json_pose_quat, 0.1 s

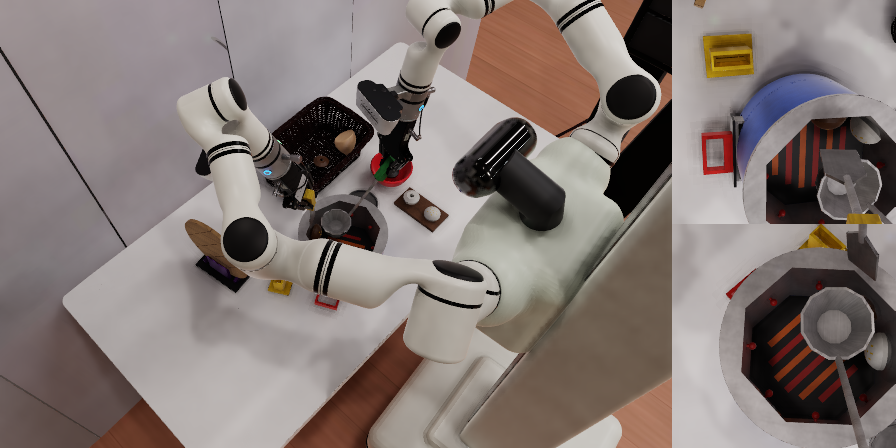R 308 -50 283, 5 18 -98, 96 -28 0, 18. L 353 130 312, -17 -33 -93, 42 -88 24, 19. Camera -96 540 1202, 36 -39 -85, -74 -68 0
{"right": {"position": [0.308, -0.050, 0.283], "rotation": [0.058, -0.797, -0.597, -0.076], "gripper": 0.018}, "left": {"position": [0.353, 0.130, 0.312], "rotation": [0.150, 0.961, 0.200, -0.119], "gripper": 0.019}}

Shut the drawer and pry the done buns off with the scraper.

{"right": {"position": [0.310, -0.050, 0.284], "rotation": [0.058, -0.797, -0.596, -0.079], "gripper": 0.000}, "left": {"gripper": 0.000}}
